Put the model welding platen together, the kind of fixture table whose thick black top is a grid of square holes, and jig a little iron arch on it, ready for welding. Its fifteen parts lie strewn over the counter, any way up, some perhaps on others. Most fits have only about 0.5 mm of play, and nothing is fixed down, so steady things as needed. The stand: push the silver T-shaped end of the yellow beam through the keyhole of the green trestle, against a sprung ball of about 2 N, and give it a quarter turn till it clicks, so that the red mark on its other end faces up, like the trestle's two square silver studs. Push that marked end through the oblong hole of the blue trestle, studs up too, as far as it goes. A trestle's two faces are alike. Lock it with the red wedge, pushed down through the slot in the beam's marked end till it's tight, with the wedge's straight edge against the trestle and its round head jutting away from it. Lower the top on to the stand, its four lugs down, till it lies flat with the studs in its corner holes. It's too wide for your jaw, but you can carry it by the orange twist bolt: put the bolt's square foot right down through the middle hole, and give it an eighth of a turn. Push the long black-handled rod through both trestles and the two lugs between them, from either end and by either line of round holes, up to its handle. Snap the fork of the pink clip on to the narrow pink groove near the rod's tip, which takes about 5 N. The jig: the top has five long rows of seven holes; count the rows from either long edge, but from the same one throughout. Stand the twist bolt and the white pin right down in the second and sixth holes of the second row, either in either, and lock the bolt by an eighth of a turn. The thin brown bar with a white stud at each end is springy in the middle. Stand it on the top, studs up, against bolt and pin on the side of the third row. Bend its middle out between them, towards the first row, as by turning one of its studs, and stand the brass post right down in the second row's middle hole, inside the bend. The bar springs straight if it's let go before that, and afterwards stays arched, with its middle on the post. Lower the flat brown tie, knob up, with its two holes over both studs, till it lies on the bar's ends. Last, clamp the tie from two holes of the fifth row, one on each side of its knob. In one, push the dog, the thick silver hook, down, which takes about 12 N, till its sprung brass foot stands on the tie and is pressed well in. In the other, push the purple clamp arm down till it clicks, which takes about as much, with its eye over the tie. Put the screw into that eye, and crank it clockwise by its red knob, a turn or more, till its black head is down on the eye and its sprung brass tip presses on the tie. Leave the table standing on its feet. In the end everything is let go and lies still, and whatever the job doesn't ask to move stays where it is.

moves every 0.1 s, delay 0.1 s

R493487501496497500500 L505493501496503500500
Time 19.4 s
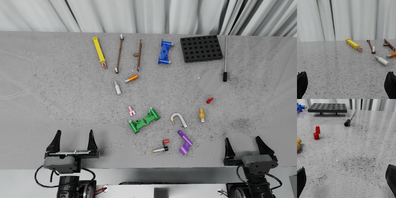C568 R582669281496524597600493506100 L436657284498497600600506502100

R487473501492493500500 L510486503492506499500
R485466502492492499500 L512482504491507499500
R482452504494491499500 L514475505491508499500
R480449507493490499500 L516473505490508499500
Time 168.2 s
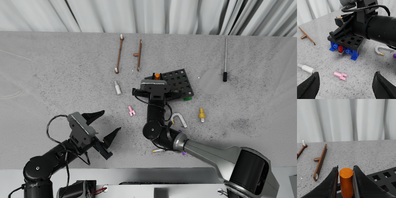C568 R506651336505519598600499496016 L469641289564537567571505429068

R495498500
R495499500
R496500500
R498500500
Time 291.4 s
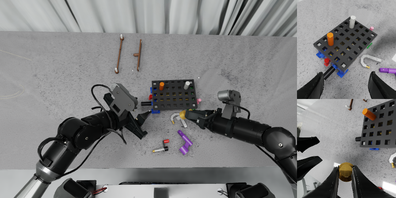C568 R530634293428551547566571526014 L492639302559560554571492430057

R522503499516499492490 L471525533493481507500
R517502500512499494490 L477521528495485506500
R517504500513499493490 L476522530495483506500
R519505499515499492490 L475524532495481507500
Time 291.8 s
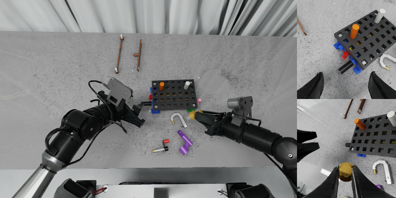C568 R537634293432548555572560536014 L486645309548567557582490443057

R522507497517499489490 L471526537495477507500
R523507497518499488490 L468528538496476508500
R523508497518500487490 L467526539498476508500
R522509497517500487490 L467524540500475508500
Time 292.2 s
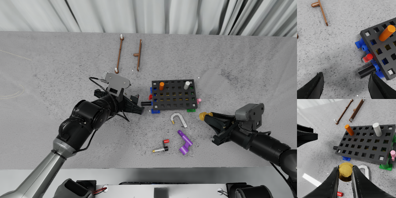C568 R546636291438545565579540547014 L480653318529573561594492466057

R520510497516500486490 L467522542503475508500
R520510498516500486490 L466520542504476508500
R518511498514500486490 L469518541506478507500
R515511498511500487490 L472514538507481507500
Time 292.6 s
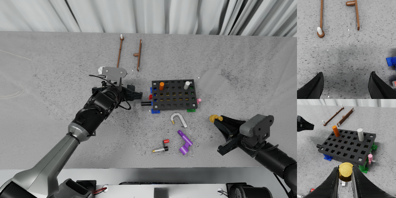C568 R554638290447541574584515551014 L473661330508574567600495493057

R510510498508500490490 L475510533508484507500
R507509499506500492490 L477506528508488507500
R506509500504500494490 L480504523507491506500
R506509502503500495490 L483502519506494506500
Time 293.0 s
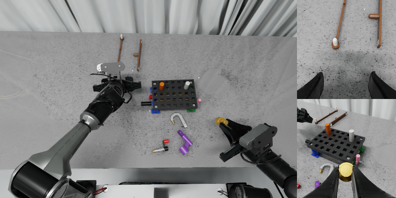C568 R556639287452538579585499553014 L470665339496570571599496510057

R505508503502501496490 L483501517505495507500
R502506502500500498490 L483500514505496507500
R502505503500500499490 L482499513505496508500
R502506503500500498490 L483498512505496507500
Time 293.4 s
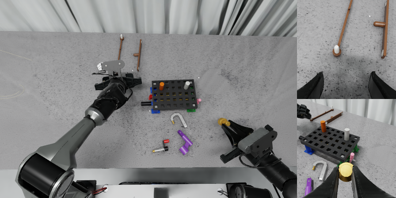C568 R558640287455537581585492551014 L469667343493568573599494515057

R502507503500500498490 L483498512505497508500
R501507502 L484497511504497508500
R501506503 L484496508503499508500
R500505504 L484494505503499508500
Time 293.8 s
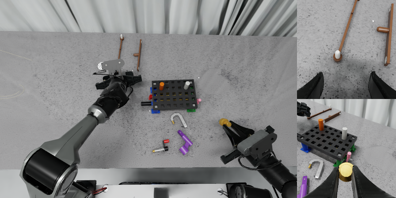C568 R560641287457536583585487550014 L469668345490567574598493519057

R498504503497499502490 L484494504502500508500
R497504503497499502490 L484494503502500508500
R497504503497499502490 L484494503502500509500
R498504503497499502490 L486495502502500508500
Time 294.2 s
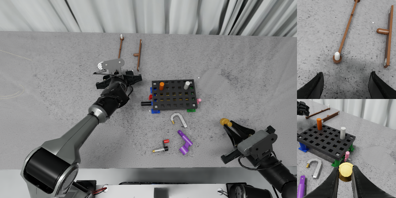C568 R559641287456537582585487551014 L469667346490565575598494518057

R500504503497500502490 L487496501501500506500
R500503502 L491498500500499504500
R499502500 L494500498
L497499498
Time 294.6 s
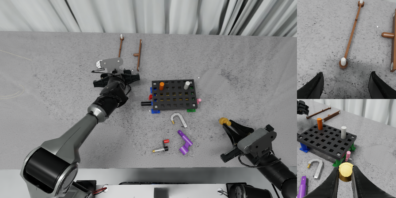C568 R559641288456537582585489551014 L466667346486564575598499519057

hold
hold
hold
hold
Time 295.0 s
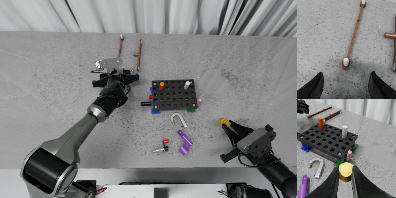C568 R559642287455538581585490551014 L465666346486564576598500519057

hold
hold
L499507507500500500483
L498512513500500500483
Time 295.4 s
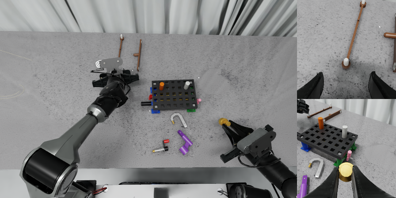C568 R559642287455538581585490552014 L465666346486564576598500518050

L499512512500500499491
L501512515500501499488
L503509516501501498488
L503508516502501498494
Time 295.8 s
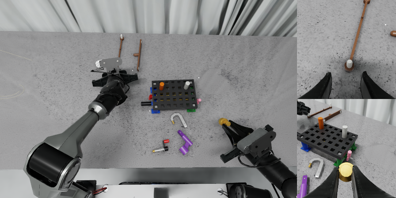C568 R559642287455538581585490552014 L464671349485565574598501519031

L503505513
L503504512
L503503512
L503503512
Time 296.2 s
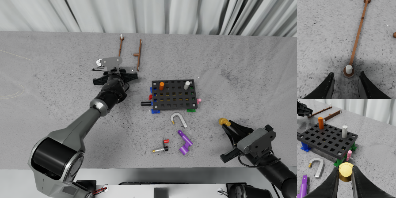C568 R559642287455538581585490552014 L463673352485565575598501518030

L503503511
L503502510
L503501509
L503499508
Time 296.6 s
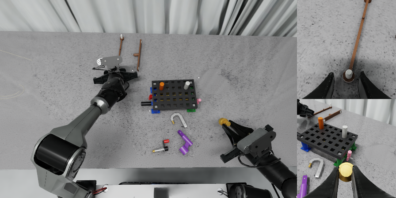C568 R559642287455538581585490552014 L463675354485565575598502518030

L504498506
L504498505
L504498505
L504498505
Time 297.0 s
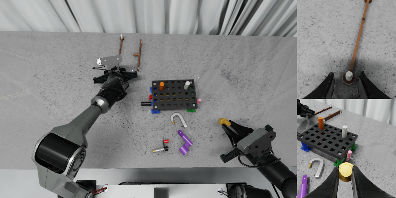C568 R559642287455538581585490552014 L463675354485565575598501518030

L503498504
L502498502
hold
hold
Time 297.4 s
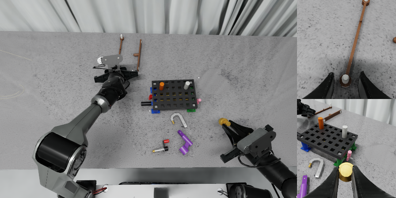C568 R559642287455538581585490552014 L464675355486564576598500518030

hold
L500500500500500500470
L500500500500500500470
L500500500500500500484
L500500500500500500493
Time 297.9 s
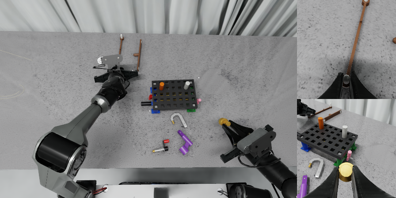C568 R559642287455538581585490552014 L464675355486564576598500518008

L500500500500500500493
L500500500500500500493
L500490500
L500480500
L502469496499503500493
L503461491498505500493
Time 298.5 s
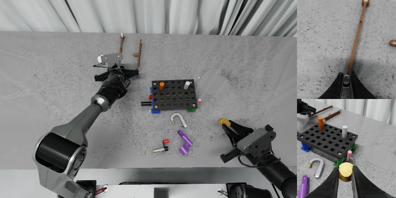C568 R559642287455538581585490552014 L465671356488564576599499517008

L510455484498512500493
L517453479498517499493
L524452476500522498493
L528452476502524496493
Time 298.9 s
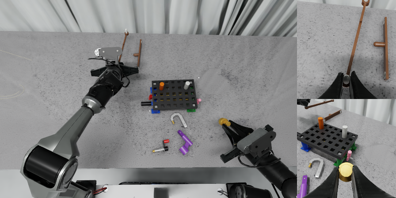C568 R559642287455538581585490552014 L468657350499567575600499502008

L531451476506525496493
L532450477508525495493
L532449478511525495493
L532448479512524494493
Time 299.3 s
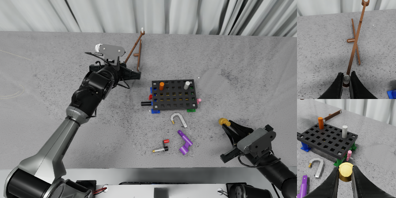C568 R559642287455538581585490552014 L476643341521564574597497476008

L531446480515523494493
L530444480516522494493
L528443479518520493493
L527443479519519493493
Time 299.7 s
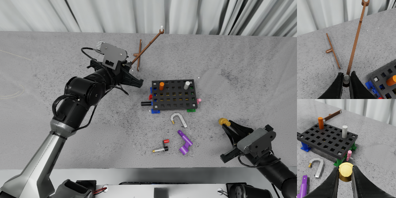C568 R559642287455538581585490552014 L483628333541554574587500451008

L525445479519518492493
L524447479518517493493
L523466485513516495493
L523485490508516498493
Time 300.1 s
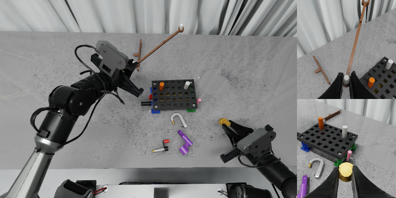C568 R559642287455538581585490552014 L489614324557541571575509434008

L522510497501514500493
L521526501496513502493
L518531504493510502493
L518538504490511502493
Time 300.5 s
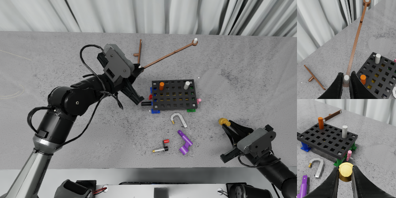C568 R559642287455538581585490552014 L493619322564546561562515423008

L519541502489512502493
L518536501490511500493
L519537497490512499493
L520538494489513499493
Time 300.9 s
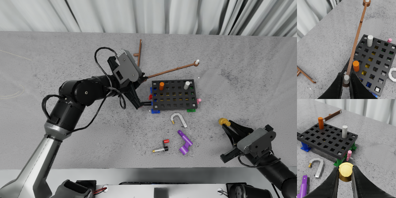C568 R559642287455538581585490552014 L496632321567558548550513414008

L519532494490512498493
L519533492490513497493
L518533491489512496493
L517526492490510494493
